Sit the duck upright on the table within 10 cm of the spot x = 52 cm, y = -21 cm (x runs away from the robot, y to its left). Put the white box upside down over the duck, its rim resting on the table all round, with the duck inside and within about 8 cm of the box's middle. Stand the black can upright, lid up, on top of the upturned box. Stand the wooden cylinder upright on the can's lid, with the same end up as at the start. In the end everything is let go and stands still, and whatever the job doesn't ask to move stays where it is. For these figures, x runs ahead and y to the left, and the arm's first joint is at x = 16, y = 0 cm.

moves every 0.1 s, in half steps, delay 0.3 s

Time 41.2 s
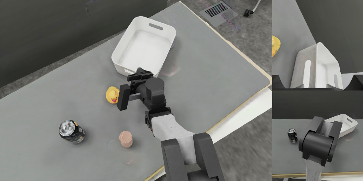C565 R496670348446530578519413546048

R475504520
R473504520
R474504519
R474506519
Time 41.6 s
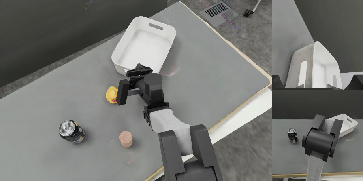C565 R495671352447530579519413545048

R474506519
R475504517
R478502512
R481500507
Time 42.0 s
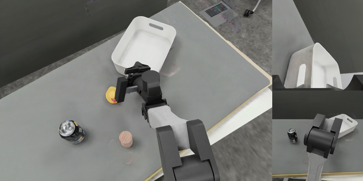C565 R494671355447530579519413545048

R482500505
R482500505
R482500505
R482500505
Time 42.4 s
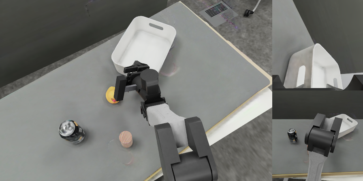C565 R493672356447530579519413545048

R486500503
R492500502
R496502499
hold
hold
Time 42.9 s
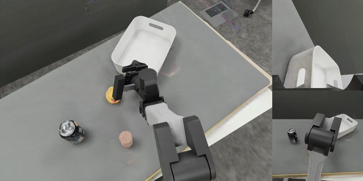C565 R491671357446529579519413545048

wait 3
R501488503502500501476
R501476506502502501476
R498446513502500501488
R497414522504500501505
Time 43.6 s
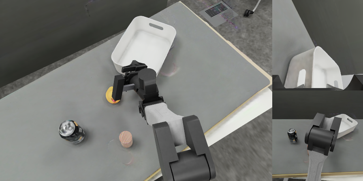C565 R491672357446529579519413546048

R504374538511500502500
R514344552517500504500
R515356543523500505500
R523358546523500505500
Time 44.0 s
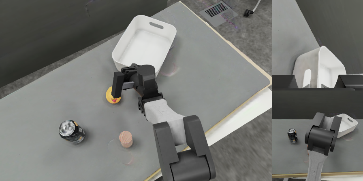C565 R491674357446536576518417552025

R535372549515500503500
R543368566513500502500
R545364577518498502500
R539398568514496500500
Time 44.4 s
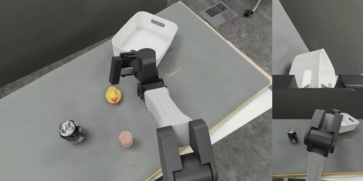C565 R490659365446535577519416551025

R531440551508496498500
R524466540504494498475
R522472536502494497475
R523446515497502501482
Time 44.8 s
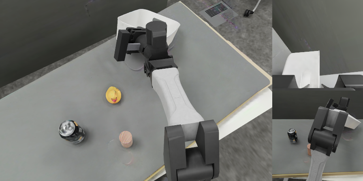C565 R496640377447529580522414546025

R522422495491508503482
R524406470483518511482
R524394456482528517490
R524388437481534519490
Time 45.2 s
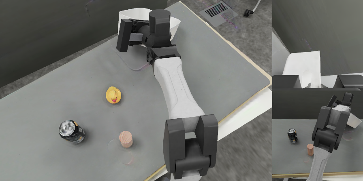C565 R497637380446534577521417551018

R528376420482540520490
R518370402485540523490
R514364394488540526490
R512378427501530520490
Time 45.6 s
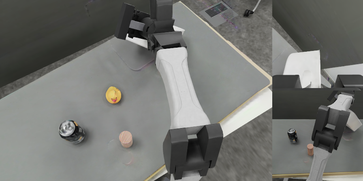C565 R500631375452544576530427562018

R510380433506528520490
R509388427504528519490
R508396422502526518490
R500388419504526524490
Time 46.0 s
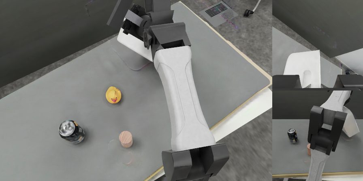C565 R500622361462555574549444567018

R495382413506528528490
R497394427508524524490
R490400427508526529490
R485408424503530533490
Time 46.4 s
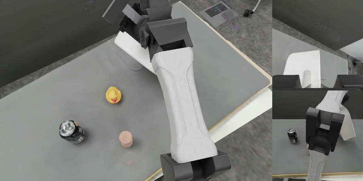C565 R500617351467561572562456565018

R477416421498534539490
R468414424501534543490
R460418436503536547490
R458426439502536549490
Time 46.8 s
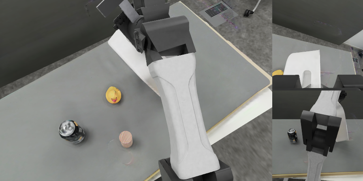C565 R496611341470562572574468559018

R453434448501536550490
R450436453498536551490
R443438463500538552490
R430448479500538552490
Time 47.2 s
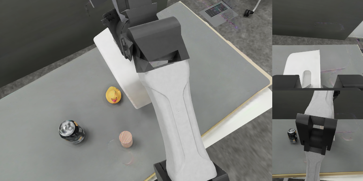C565 R489606335470561574586483549018

R423482498497538546490
R422502509493536541490
R431512515493534533490
R439526517493530526490
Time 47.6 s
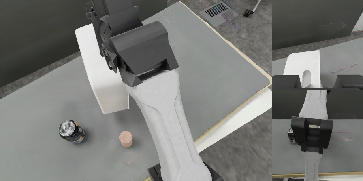C565 R476600330469556577594507533018

R442526520497528519490
R446532517497526515490
R465530510496520509490
R471546515493518503490
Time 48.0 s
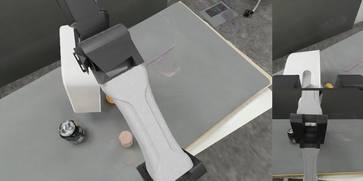C565 R463605333473556578596520519018

R477558514494516498490
R471568515494516494490
R478554507496512495490
R518536505496508509490
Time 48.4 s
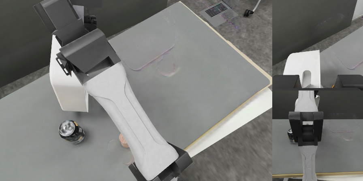C565 R456612335478557579597522511018

R559520505498506525490
R586512492495504530490
R601520492491502532490
R598528489493500533490
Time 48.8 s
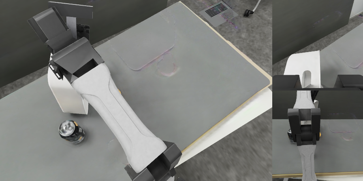C565 R451621337481557580597522507018

R591534485493496533490
R587542483491496532490
R585548483491496532490
R583554482491496532490
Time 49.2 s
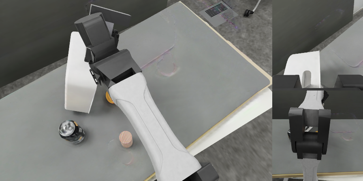C565 R465624339473553580592539504018

R559544479492494523490
R553552477491494521490
R553562477493494522490
R565576478491496525490
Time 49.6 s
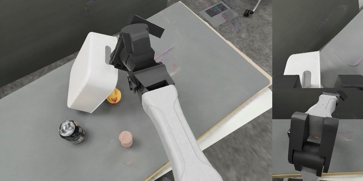C565 R477628340465548580584554504018

R550566475488496518490
R544572473488494518490
R541578474491494521490
R546592473489494524490
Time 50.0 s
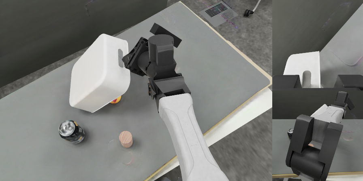C565 R486634341458542581576565505018

R537578472486494517490
R535588472486494517490
R537598476488494518490
R541616477485496523490
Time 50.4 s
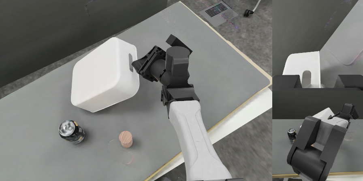C565 R494642342453536581566575505018

R529600474483494515490
R522602469483494515490
R523600472489492517490
R524608470487494520490
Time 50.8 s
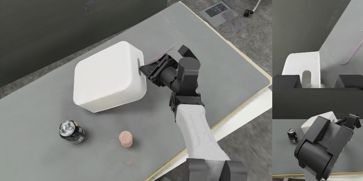C565 R500650342450530581558581506018

R522596466485494516490
R515582467487494513490
R507566471491494511490
R505564470491494511490
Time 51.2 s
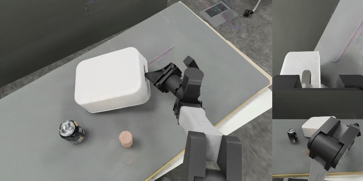C565 R505664343447527580549587504018

R505560470489496510490
R505552470490496508490
R504544472491496506490
R506540473492496505490
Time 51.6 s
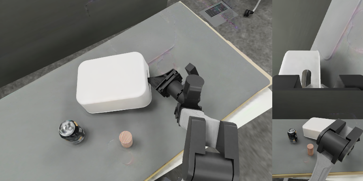C565 R507672342444525579544590503018

R506538473492496505490
R506538473494496506490
R506538473494496506490
R506532473492498505490
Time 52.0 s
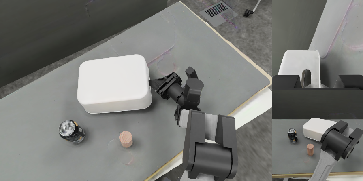C565 R507676342444524579542591503018

R503524473493498503490
R504516476493498503490
R504516476494496501490
R504516476494498501490
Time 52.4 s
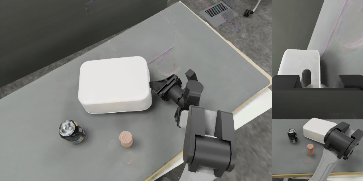C565 R508679342443523579540592502018

R504516476494498501490
R503512481
R502506489
R502500494
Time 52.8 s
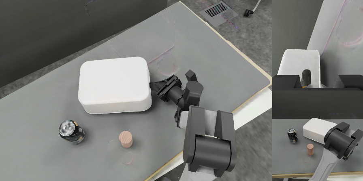C565 R508680341443523579540592502018

hold
hold
hold
hold
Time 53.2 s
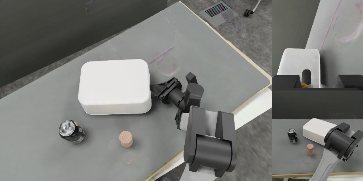C565 R508681339442525578539592500018

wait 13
R501496503500500500514
R501496503
R501496503
R499494504504500501488
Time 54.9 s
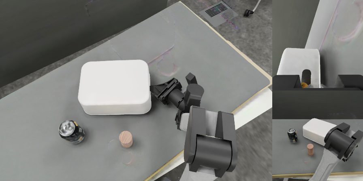C565 R508682338442525577539592500018

R505500503493500493488
R511506502483500486500
R518506509481500478500
R525490528491498470500
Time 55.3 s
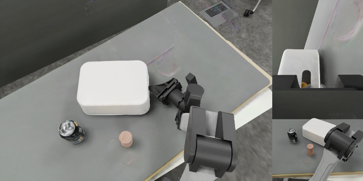C565 R508683338442527577540592498021

R539482535498500470509
R549488532503500473509
R556492524501502477505
R558496521499502480500
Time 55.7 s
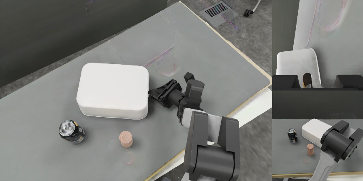C565 R509686334442543569544588482020

R555466522504502483500
R553438525509500487500
R539404521516496482500
R523384515523490479500
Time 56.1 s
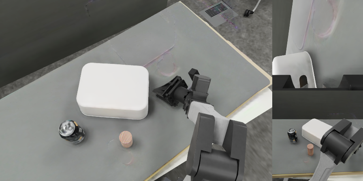C565 R516686335446553565552582476031

R491384499530480472500
R467394488535474465500
R446412477532472461500
R429424470529468459500
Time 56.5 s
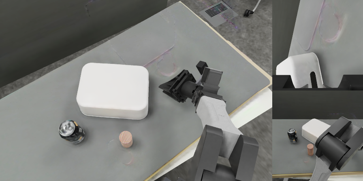C565 R520672334448555566557579479031

R430442469525470461519
R439456472523474465519
R452470483520480470509
R449478479517480470517
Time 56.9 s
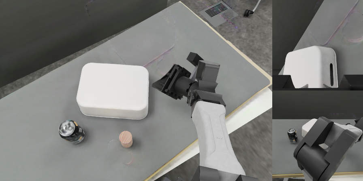C565 R512658328446553566569572498031

R444482473514478471518
R444484473513480473509
R443488475515478474504
R441492474516478472500
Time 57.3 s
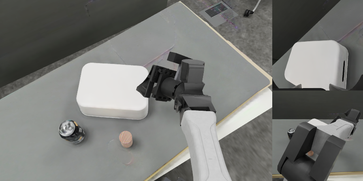C565 R501652321444554563578561516059

R442496472513480473500
R441500469512478474500
R440504468512478474500
R442504472512480474500
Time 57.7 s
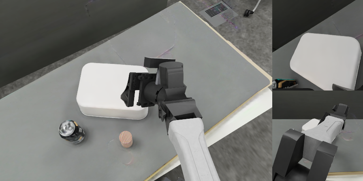C565 R488649313441557558581549533073

R440506468512478474500
R440506468514478475500
R442504472515480477500
R440504471517480478500
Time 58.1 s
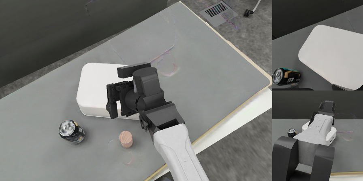C565 R478650306440560552579540546073

R440504468518478476500
R446504470517480478500
R444506468517478478500
R445506471519480479500
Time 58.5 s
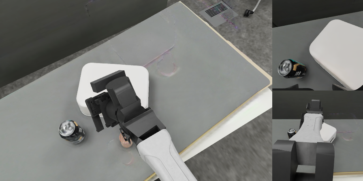C565 R466653297439565546575527561073

R446508472518480480500
R463508488513488484500
R469510496511492486500
R468510498511492486500
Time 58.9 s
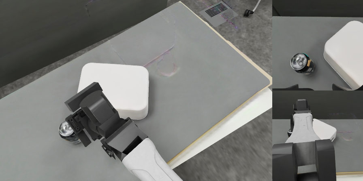C565 R458653289438566542567517572073

R464510493510490488500
R466508497509492489500
R471506500508494491500
R472504503510496492500
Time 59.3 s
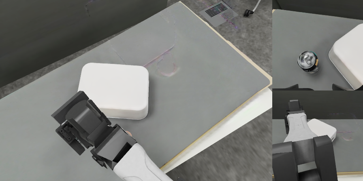C565 R453655283439568540562509578073

R470504502509494494500
R470504502509494494500
R471506500507494493500
R475504503507496493500
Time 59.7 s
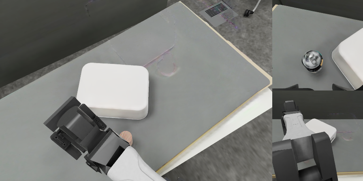C565 R450656281439569539559505581073

R478502507506498494500
R481500511
R482500512
R482500510
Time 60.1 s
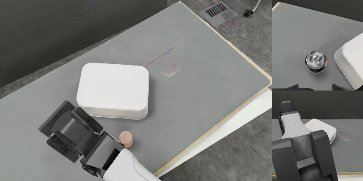C565 R449657279439569539556503583073

R482500510
R487502506
R492502505
R496500502
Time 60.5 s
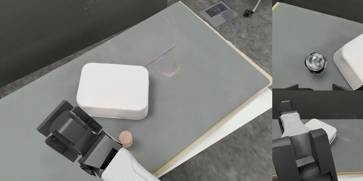C565 R448657280440569540556501583073

hold
hold
hold
hold
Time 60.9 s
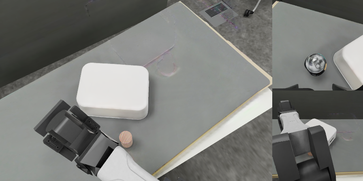C565 R447657280441570540556500583073

hold
R482522512
R466540523
R463554524
R479546515
R482532512
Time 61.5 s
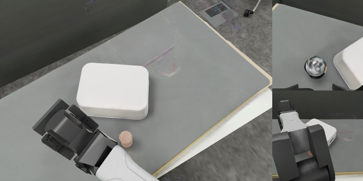C565 R444658282440568541556500583073

R481524514
R482524512
R486524510
R490520508
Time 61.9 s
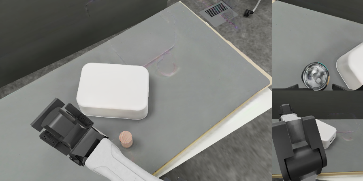C565 R440665285441569541556500583073

R490514508
R491512506
R491512506497502501500
R491514506
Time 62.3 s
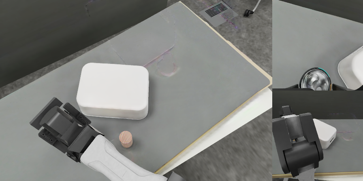C565 R437669287441569541556500583073

R494512506
R498508503
R500504500
hold
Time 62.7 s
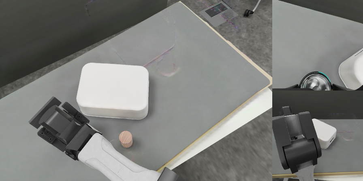C565 R435670288441569541556500583073

hold
R500502500499502502495
R500502500499502502495
R503502499498502499490
R504504498498502499490
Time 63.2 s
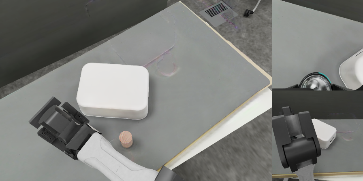C565 R434671289441569541556500583072

R509472501498504499495
R517442504500506500490
R529402514502510504495
R540368523505516510495
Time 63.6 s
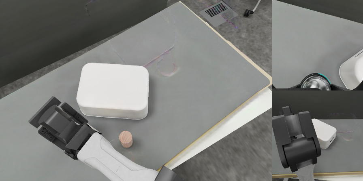C565 R434671289441570541556500583064

R553346537508522513495
R563344550510526514505
R561376561510526511500
R557410566507524507500
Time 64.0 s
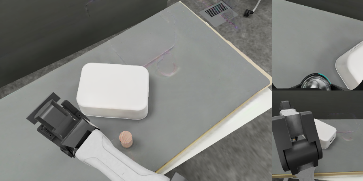C565 R439661288445574540559501580063

R556434565505522503500
R551458572503520502500
R544476579503518499500
R544496583498518496500
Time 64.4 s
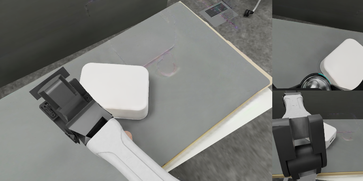C565 R448643298448570549570501572063

R532506554498510496500
R532506554499510497500
R536502559501510498500
R544504576502514497500
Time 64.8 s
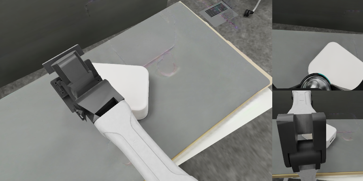C565 R454638310453569556577501563063

R535506556501508498500
R536510552501508498500
R537508550501508498500
R539508557503510499500
